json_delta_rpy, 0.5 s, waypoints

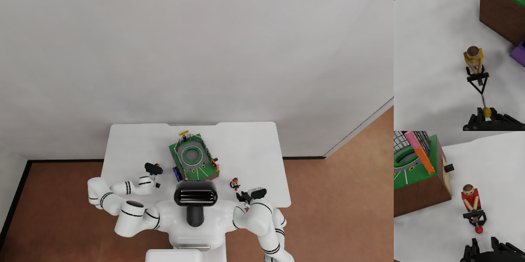R 192 -258 48, 54 38 -75, 30 -92 -25, 29. L 262 268 59, 29 7 -96, -34 -92 -17, 17. Camera -129 -25 1441, 48 2 -88, -1 -100 -2

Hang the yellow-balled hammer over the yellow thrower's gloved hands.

{"right": {"position": {"x": 0.9, "y": 0.9, "z": -0.5}, "rotation": {"roll": 0.1, "pitch": 0.1, "yaw": -0.3}, "grip": 0.50}, "left": {"position": {"x": 7.4, "y": -0.5, "z": -14.9}, "rotation": {"roll": -1.8, "pitch": -12.7, "yaw": -0.2}, "grip": 0.03}}
